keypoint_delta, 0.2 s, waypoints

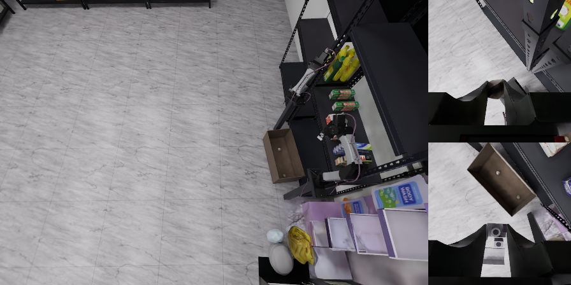R 787 1286 640, 21 84 50, 78 17 -61, 30. L 796 1249 1220, 36 58 73, 77 26 -59, 23. Camera 1487, 0 92 40, 100 0 0

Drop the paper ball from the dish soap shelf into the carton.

R488513494514505489502501492 L481501492525485491541488492
